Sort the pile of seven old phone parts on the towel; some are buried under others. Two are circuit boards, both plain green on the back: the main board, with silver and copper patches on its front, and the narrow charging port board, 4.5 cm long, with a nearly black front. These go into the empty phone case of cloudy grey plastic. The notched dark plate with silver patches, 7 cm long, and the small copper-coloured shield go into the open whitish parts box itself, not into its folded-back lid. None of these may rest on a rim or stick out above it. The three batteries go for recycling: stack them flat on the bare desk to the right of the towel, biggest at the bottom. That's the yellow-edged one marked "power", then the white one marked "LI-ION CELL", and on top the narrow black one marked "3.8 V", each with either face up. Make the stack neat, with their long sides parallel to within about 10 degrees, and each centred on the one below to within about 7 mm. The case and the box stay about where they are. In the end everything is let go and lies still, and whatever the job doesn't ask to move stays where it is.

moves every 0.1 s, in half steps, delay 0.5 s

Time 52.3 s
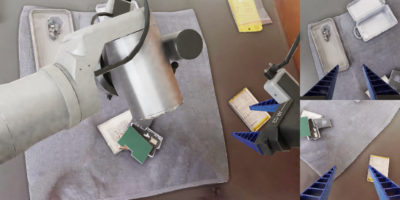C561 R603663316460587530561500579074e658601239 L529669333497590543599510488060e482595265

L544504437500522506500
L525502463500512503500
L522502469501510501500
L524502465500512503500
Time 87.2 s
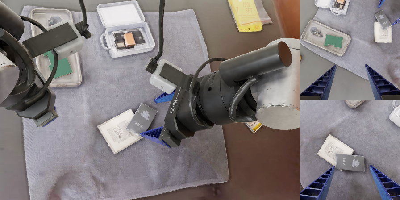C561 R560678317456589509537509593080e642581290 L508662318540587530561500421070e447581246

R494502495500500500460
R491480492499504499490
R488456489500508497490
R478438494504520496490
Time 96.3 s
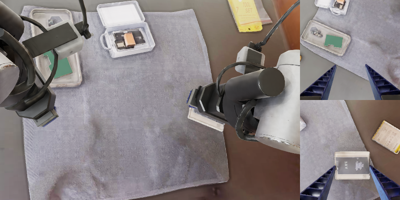C561 R590669322510593536596501471077e643595278 L508662318540587530561500421070e447581246

R539502511500520500490
R532500510500516500490
R537502509500520500490
R540502512501520499490
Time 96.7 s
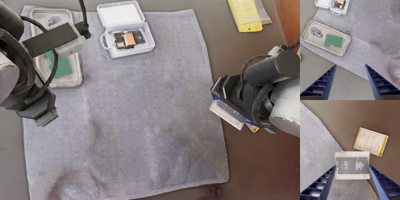C561 R604669325519593532586500449077e647593276 L508662318540587530561500421070e447581246

R529502507500514500490
R520506505500508500490
R514510505500506500490
R513512504500506500490
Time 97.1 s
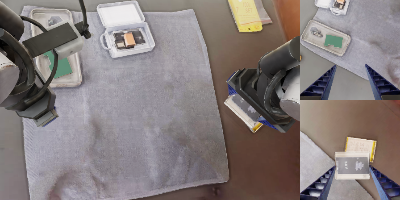C561 R613669328524593528575500434077e650592275 L508662318540587530561500421070e447581246

R509512502
R507512501500504500490e502494504
R506510503500506500490e500494506
R510508507
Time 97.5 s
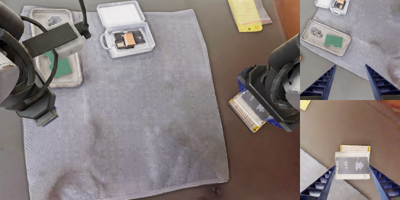C561 R617670329526593526571500429077e651592274 L508662318540587530561500421070e447581246

R507506504
R504502501
hold
hold
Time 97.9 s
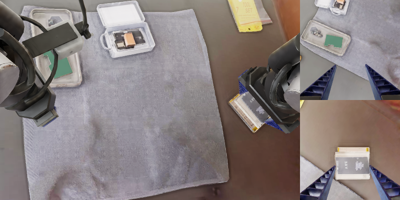C561 R619673329527593525568500427077e651592274 L508662318540587530561500421070e447581246

hold
R504518501500502500490
R506534503
R500532497
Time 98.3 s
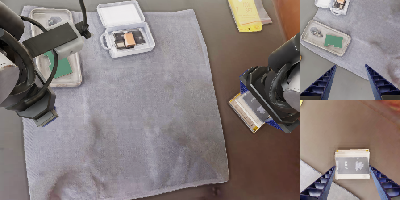C561 R620674330527593525567500426077e651592274 L508662318540587530561500421070e447581246

R491524495
R491512498501500501514
R491506495499500501513
R488504495499500501510
R489502498
R489502498
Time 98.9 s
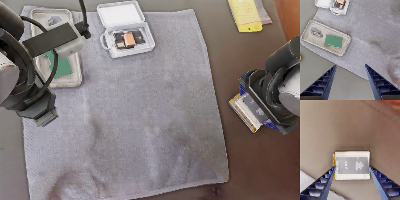C561 R622678331528592525566500425077e650593274 L508662318540587530561500421070e447581246

R489502498
R489478498
R489452498
R495428506
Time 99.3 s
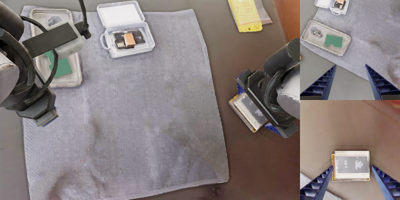C561 R622679330529592525566500425088e650593274 L508662318540587530561500421070e447581246

R503416506
R500448506
R500482506
hold
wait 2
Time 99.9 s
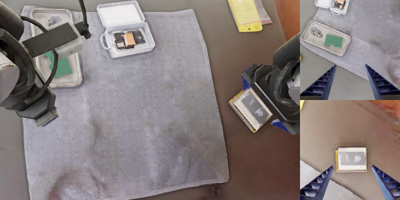C561 R621667329528593524566499425088e652590275 L508662318540587530561500421070e447581246

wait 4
R504524501
R509550502
R504540496
R497538492
R496542499
R498542493
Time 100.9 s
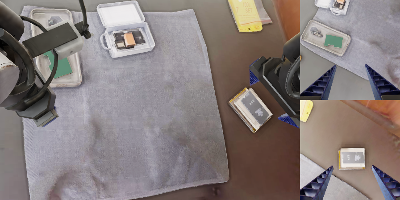C561 R621665330528593525566500425088e653588275 L508662318540587530561500421070e447581246

R496532496
R493528496
R491518495
R491514495
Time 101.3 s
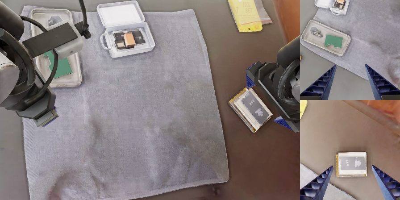C561 R623672331529592526566500425088e652590274 L508662318540587530561500421070e447581246

R490514496
R491512495499500501460
R491508495499500501460
R490506496499500501460
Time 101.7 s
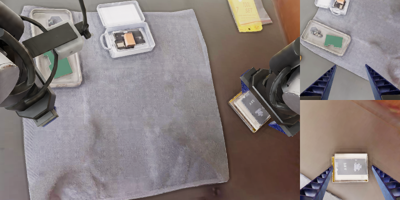C561 R624678331529592525566500425088e651592273 L508662318540587530561500421070e447581246

R490506496500500503460
R490506496500498503460
R488502495
R487496496
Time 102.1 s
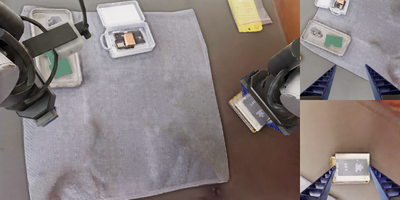C561 R624679331529592525566500425076e651593273 L508662318540587530561500421070e447581246

R486498495
R486500498
R487500499
R484504499
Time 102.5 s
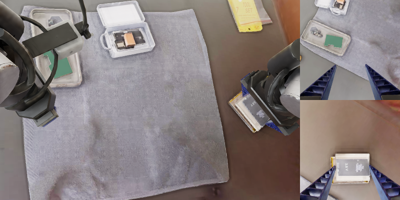C561 R624679331529592526566500425076e651593273 L508662318540587530561500421070e447581246

R486508498
R489506498
R490504499
R490504499
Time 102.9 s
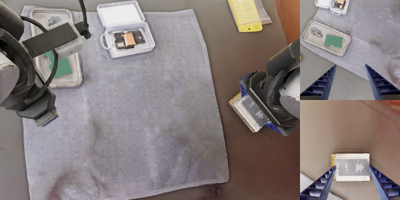C561 R623678330529592525566500425076e651593273 L508662318540587530561500421070e447581246

R490504499
R490504499
R490504499
R493502499
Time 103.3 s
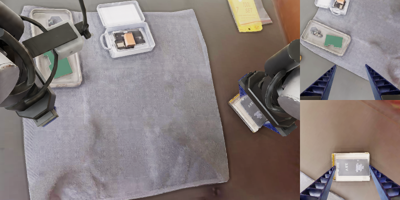C561 R622679330529592525566500425076e650593273 L508662318540587530561500421070e447581246

R493502499
R494502497
R496502499
R496502499
R496502499
R496502499
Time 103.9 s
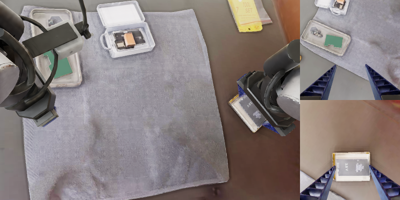C561 R622679330528592526566500425076e650593273 L508662318540587530561500421070e447581246

R496502499
R496502499
R496502499
R497502497
R496504499
R496504499
R496504499499500501514
R496504499499500501513
R496504499500500500510
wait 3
R501476499
R501454499
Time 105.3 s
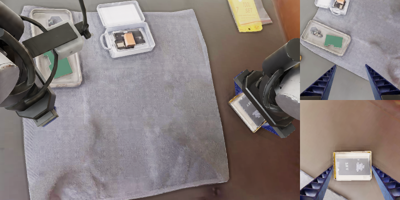C561 R621679330528593525566501425087e649594273 L508662318540587530561500421070e447581246

R505426507
R509412508
R506442508
R507480507
R508496500
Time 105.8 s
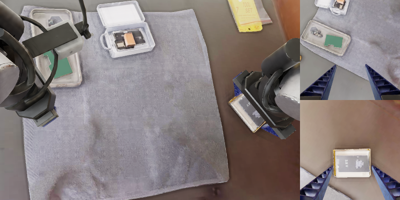C561 R620677329528593524566500425088e650593274 L508662318540587530561500421070e447581246

R510496501
R510498501
R510498501
R510496501
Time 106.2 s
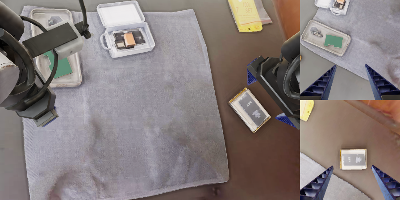C561 R620665330527593525566501425088e652589275 L508662318540587530561500421070e447581246

R510496501
R510498501
R510498501
R510498501
R510498501
R510498501
R507498501
R504498501
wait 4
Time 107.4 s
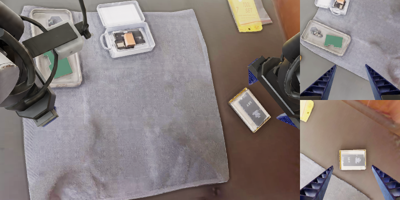C561 R620665330528593525566501425088e653588275 L508662318540587530561500421070e447581246

hold
hold
hold
hold
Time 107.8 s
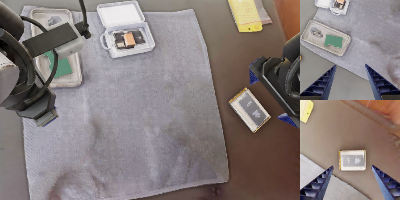C561 R621665330528593525566501425088e653588275 L508662318540587530561500421070e447581246

hold
hold
hold
hold
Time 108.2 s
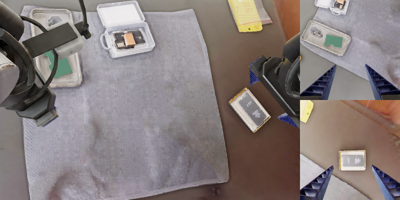C561 R621665330528593525566501425088e653588275 L508662318540587530561500421070e447581246

hold
hold
hold
hold
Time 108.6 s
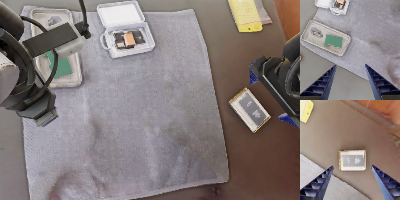C561 R621665330528593525566501425088e653588275 L508662318540587530561500421070e447581246

done
